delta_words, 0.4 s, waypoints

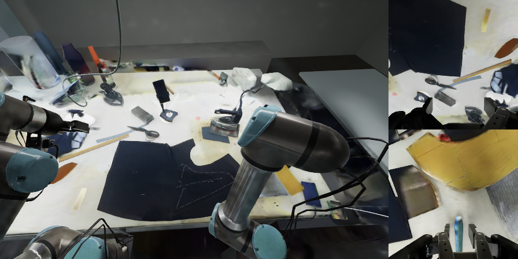R 377 874 590, 0 100 0, -35 0 -94, 36. L -452 476 399, -4 87 48, -100 -1 -5, 88. Camera 907, -1 76 65, 100 1 0

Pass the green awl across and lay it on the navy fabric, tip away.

R right 1 down 5 tipaway 0 open 1
